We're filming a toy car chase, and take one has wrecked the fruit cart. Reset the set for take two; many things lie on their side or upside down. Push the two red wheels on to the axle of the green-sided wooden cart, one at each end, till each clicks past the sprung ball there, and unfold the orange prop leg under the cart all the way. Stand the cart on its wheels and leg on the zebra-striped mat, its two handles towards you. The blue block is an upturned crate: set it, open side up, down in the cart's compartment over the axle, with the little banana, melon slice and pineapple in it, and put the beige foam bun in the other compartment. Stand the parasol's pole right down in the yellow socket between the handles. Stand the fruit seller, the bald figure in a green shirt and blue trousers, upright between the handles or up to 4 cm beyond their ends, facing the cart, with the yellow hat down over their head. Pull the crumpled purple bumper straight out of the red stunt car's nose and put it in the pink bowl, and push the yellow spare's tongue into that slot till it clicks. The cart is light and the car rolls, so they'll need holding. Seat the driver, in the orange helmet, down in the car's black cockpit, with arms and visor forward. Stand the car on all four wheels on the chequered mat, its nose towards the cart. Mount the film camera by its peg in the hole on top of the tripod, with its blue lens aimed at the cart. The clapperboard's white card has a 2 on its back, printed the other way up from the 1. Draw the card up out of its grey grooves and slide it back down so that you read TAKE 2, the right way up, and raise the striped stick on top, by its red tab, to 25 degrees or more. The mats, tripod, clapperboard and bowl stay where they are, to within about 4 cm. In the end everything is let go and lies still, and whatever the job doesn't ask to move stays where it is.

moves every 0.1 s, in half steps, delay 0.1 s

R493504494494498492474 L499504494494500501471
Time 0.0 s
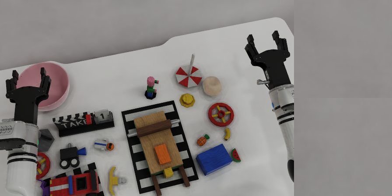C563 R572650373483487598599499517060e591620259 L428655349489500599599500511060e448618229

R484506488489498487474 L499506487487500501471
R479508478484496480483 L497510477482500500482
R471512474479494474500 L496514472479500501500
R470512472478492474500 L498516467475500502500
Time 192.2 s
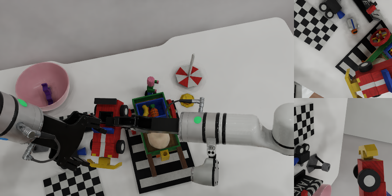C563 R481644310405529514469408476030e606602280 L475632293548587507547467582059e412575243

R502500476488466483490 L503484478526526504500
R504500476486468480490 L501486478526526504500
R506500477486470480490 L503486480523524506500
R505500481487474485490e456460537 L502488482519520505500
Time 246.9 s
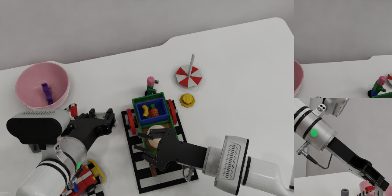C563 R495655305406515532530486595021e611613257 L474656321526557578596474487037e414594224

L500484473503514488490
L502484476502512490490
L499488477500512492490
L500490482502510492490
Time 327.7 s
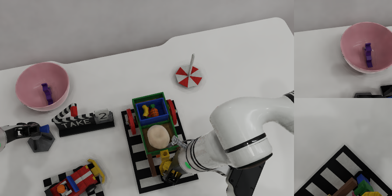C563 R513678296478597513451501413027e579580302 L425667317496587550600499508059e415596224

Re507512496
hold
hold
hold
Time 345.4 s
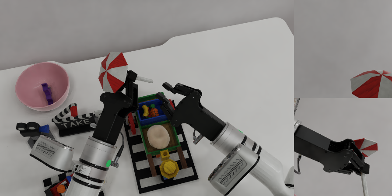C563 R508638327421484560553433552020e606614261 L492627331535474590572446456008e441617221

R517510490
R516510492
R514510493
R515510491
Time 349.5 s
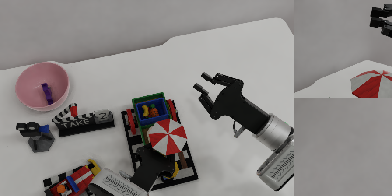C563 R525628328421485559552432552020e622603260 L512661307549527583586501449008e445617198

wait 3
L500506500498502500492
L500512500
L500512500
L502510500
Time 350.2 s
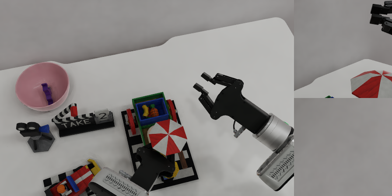C563 R525628328421485559552432552020e622603260 L512664307549528583586500449008e444617199

L502510500
L502506500
L502508500
L504508501
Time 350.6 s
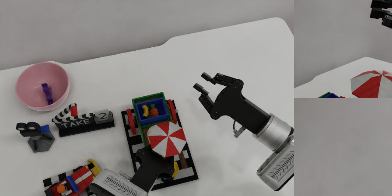C563 R525628328421485559552432552020e622603260 L512666308549527583586500449008e444617200

L502508500
L502510499
L502514499
L502510499
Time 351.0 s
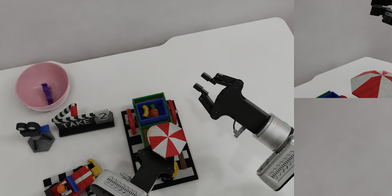C563 R525628328421485559552432552020e622603260 L512667308549527583586500449008e445618201

L502508500
L502510500
L502508500
L502508500
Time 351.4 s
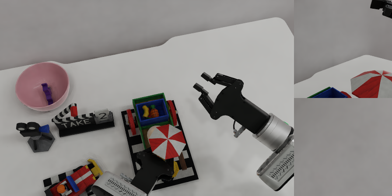C563 R525628328421485559552432552020e622603260 L512670307549528583586500449008e445618202

L502510500
L502508500
hold
L502496500
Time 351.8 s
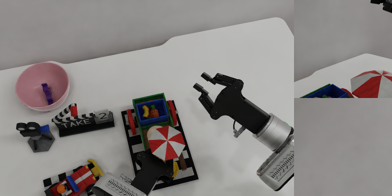C563 R525628328421485559552432552020e622603260 L512672307549528583586500449008e445618203

L502496500
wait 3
L500500500500500500514
L500500500500500500513
L500500500500500500511
hold
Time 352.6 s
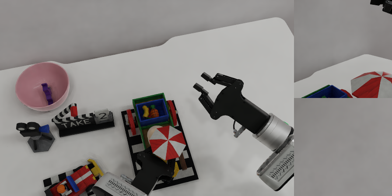C563 R525628328421485559552432552020e622603260 L512671307549527583586500449019e445618204

hold
hold
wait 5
R500500500500500500540 L487494478500500500540
R500500500500500500540 L476486457500500500540
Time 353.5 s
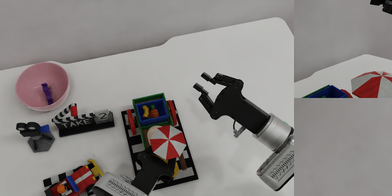C563 R525628328421485559552432552026e622603260 L512671307549527583586500449026e444618202

R500500500500500500528 L462484443500500500527
R500500500500500500508 L459482441500500500508
L469490459
L459484484
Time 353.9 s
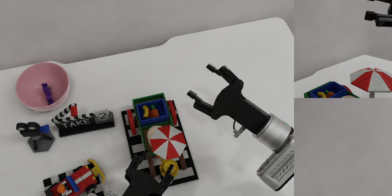C563 R525628328421485559552432552059e622603260 L505668297550527583586500448059e438613195

L443472496
L430468501
L456480502
L456480504
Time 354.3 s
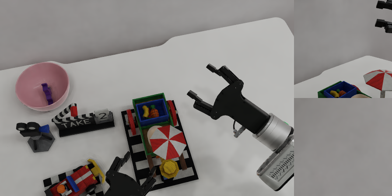C563 R525628328421485559552432552059e622603260 L495663295550527582586499449059e429607193

L444474503
L429468505
L454478503
L453478505
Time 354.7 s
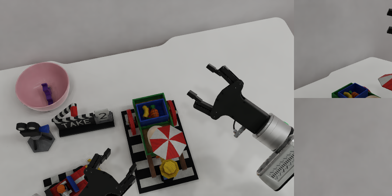C563 R525628328421485559552432552059e622603260 L485658296550527582586499449059e422600194

L441472504
L429468505
L454478503
L454478503
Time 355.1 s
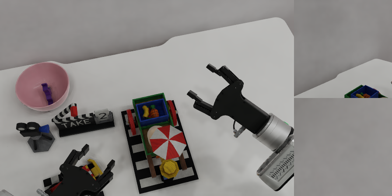C563 R525628328421485559552432552059e622603260 L474653296550527582586499449059e415592196

L443472505
L431470506
L452480503
L454480503
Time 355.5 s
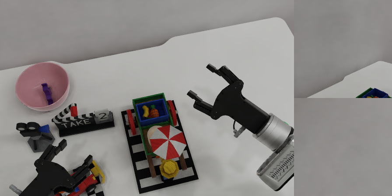C563 R525628328421485559552432552059e622603260 L462647297549527583586500449059e409583198

L445472507
L432468510
L453480505
L459482508
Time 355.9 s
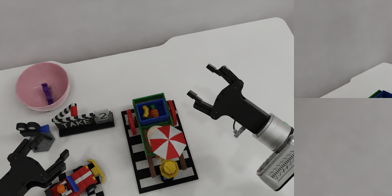C563 R525628328421485559552432552059e622603260 L451642299549527583586500449059e406576201

L460478511
L458476512
L467482508
L474488506
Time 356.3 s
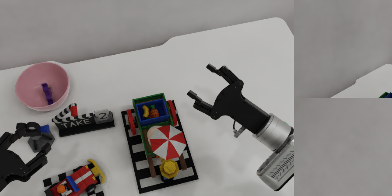C563 R525628328421485559552432552059e622603260 L445638301550527583586499449059e405572203

L480490505
L484492506
L486492505
L487492503
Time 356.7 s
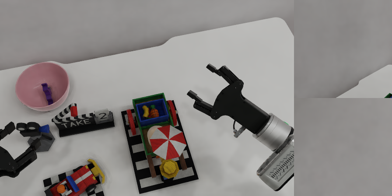C563 R525628328421485559552432552059e622603260 L441636302549527583586499449059e404570204

L487492503
L486494505
L489496503
L496498501
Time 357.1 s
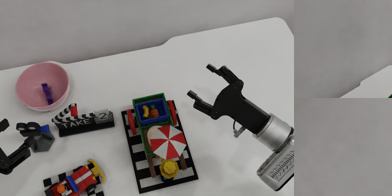C563 R525628328421485559552432552059e622603260 L438635303549527583586500449059e404569205

hold
hold
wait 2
L501500502492496498489
L502500507485492494489
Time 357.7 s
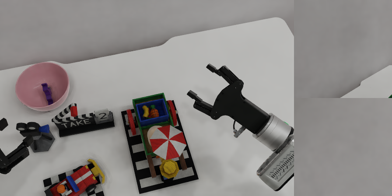C563 R525628328421485559552432552059e622603260 L438635303549528583586499449057e404568205

L505496512478488488492
L508494516472486487500
L510494517472484487500
L508494516472482487500
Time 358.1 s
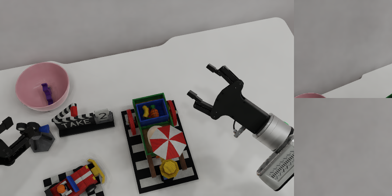C563 R525628328421485559552432552059e622603260 L439634305544538581590484459048e403560206

L508494516470482487500
L510490519472482487500
L510492517474480488500
L510494517474478488500
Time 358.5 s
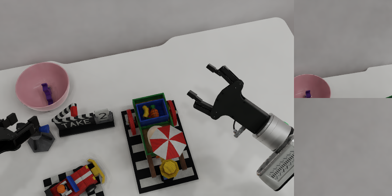C563 R525628328421485559552432552059e622603260 L441634309538550578592467477048e403552210

L510492519474478489500
L510492519474476489500
L512492519476476488500
L512494517476476488500
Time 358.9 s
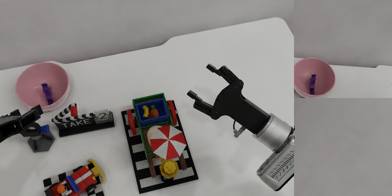C563 R525628328421485559552432552059e622603260 L442633312529562573590457501048e404547213

L512494517476474490500
L514492518478474490500
L514492518478474490500
L514494518478472490500
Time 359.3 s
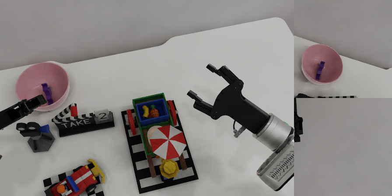C563 R525628328421485559552432552059e622603260 L444632315521573566584452527048e404549219

L518500519482472491500
L522510518482472489500
L531526516482472487500
L539538516485472486500
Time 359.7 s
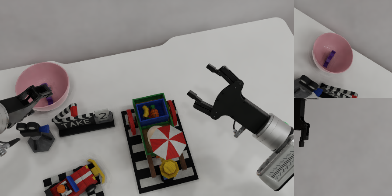C563 R525628328421485559552432552059e622603260 L447634318513580558571452551048e405552230

L545552511485472486500
L547558509485472486500
L532536506492484492500
L532536506492484492500
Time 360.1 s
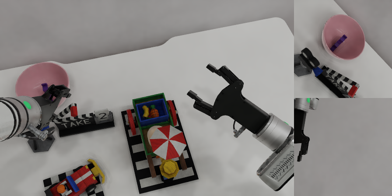C563 R525628328421485559552432552059e622603260 L456644320510585552553452569048e410562242

L535550509488472489500
L532538504492484492500
L532538504491484494500
L535550509488472491500
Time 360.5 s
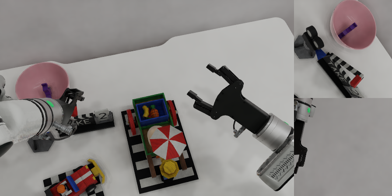C563 R525628328421485559552432552059e622603260 L460650322508587548540453579048e414568248

L534536504492484492500
L530536505492482492500
L533550508488470491500
L533538502491482494500
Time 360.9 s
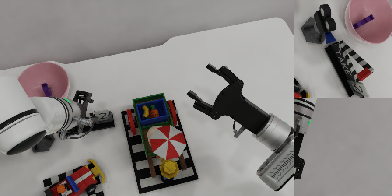C563 R525628328421485559552432552059e622603260 L466659323505590543522457588048e420575254

L532536504493482494500
L533550508490470491500
L533538502491482494500
L530538503493482496500
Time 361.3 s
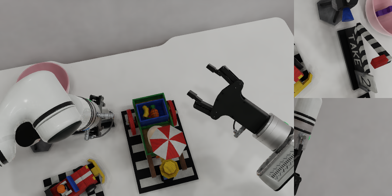C563 R525628328421485559552432552059e622603260 L472667324503592538505462592048e429582260

L535550507489470493500
L533536502491482494500
L530534503493480494500
L535548509491470494500
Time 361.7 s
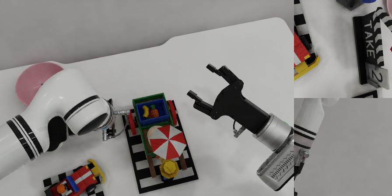C563 R525628328421485559552432552059e622603260 L478676326500594533487468594048e439587264

L536562511493480494500
L523558516497490497500
L506538510
L506530508
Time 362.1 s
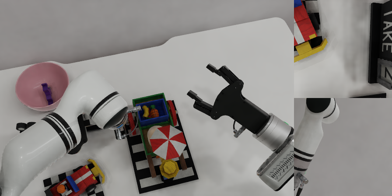C563 R525628328421485559552432552059e622603260 L482685328499596530477471593048e448591265

L504532509
L502532507
L503522503
L503518503
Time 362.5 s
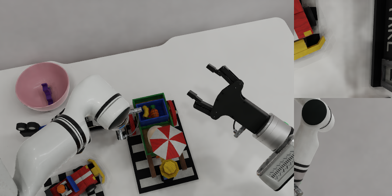C563 R525628328421485559552432552059e622603260 L482691329499596530477471593048e452593265

L505516503
L505516503
L505514505
L505514505
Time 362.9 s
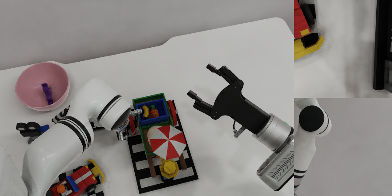C563 R525628328421485559552432552059e622603260 L482694330499596529477471593048e455595265

L505514503
L506510501
L504504499
L504500501
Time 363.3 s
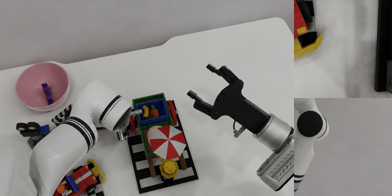C563 R525628328421485559552432552059e622603260 L482697331499596529477471593048e458595265

hold
hold
L504500499
hold
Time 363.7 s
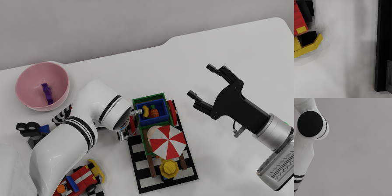C563 R525628328421485559552432552059e622603260 L482696331499596529477471593048e458595265

hold
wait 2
L504500501
L506500501
L510498502
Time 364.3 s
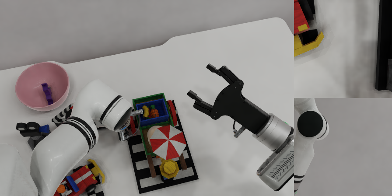C563 R525628328421485559552432552059e622603260 L483697331500596529476471593048e458595265

L510498502
L510498502
L510498502
L510498502500500498500
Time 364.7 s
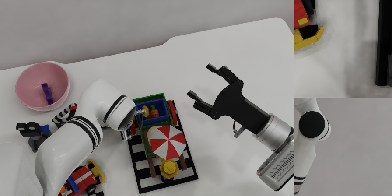C563 R525628328421485559552432552059e622603260 L485696331500596529476471593048e459595266

L510498502
L505500503
L503500503
Le499492506
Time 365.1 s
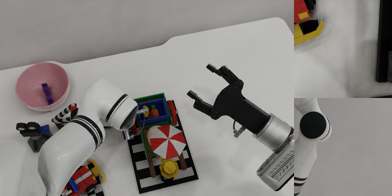C563 R525628328421485559552432552059e622603260 L486696331500596529476472593048e460595266

hold
L497496503
hold
hold
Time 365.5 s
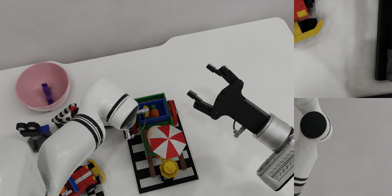C563 R525628328421485559552432552059e622603260 L486696332500595530477471593048e460594266

hold
hold
hold
hold
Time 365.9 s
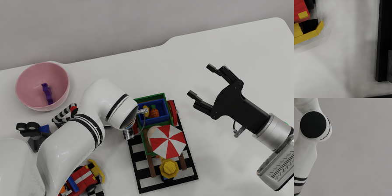C563 R525628328421485559552432552059e622603260 L486696332500596529476472593048e460594266

hold
hold
L489496495500500500512
L476492490500500500512
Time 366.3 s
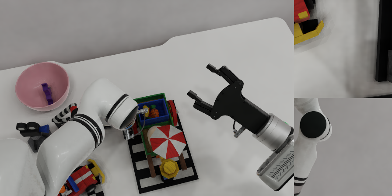C563 R525628328421485559552432552059e622603260 L486696332501595530476471593050e459594266

L474470481498500501508
L487448478
L489436477
L482434471
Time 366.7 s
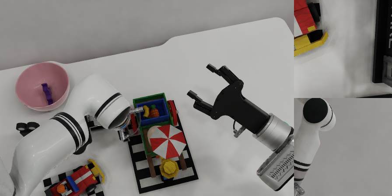C563 R525628328421485559552432552059e622603260 L483687327501596529476472593059e448591266

L461450464
L448466461
L440476459
L442478459
